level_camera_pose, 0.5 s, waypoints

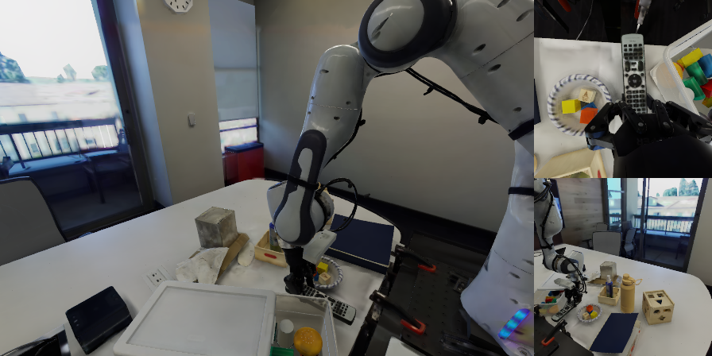R 110 568 505, 25 94 -22, -61 -2 -79, 50. Camera 625, -1 36 93, 100 2 0
R528642376525594478439498421050

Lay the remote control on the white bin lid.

R508616383531595490469500405009
